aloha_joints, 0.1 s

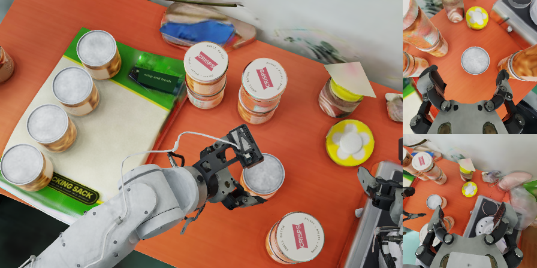R joints -85 -50 90 -130 -53 15 68, 445 -271 255, 75 14 -64, 18 -98 0, 120. L joints 72 -78 -52 -98 73 -12 -46, 426 -35 117, 50 -59 -63, -77 -64 0, 119. Camera 193 1 1051, 29 7 -95, 22 -98 0
[1.265, -1.365, -0.914, -1.713, 1.278, -0.209, -0.806, 0.99, -1.489, -0.871, 1.571, -2.267, -0.930, 0.266, 1.188, 1.00]

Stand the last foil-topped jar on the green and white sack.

[1.278, -1.392, -0.883, -1.698, 1.308, -0.181, -0.798, 1.00, -1.489, -0.871, 1.571, -2.267, -0.930, 0.266, 1.188, 1.00]
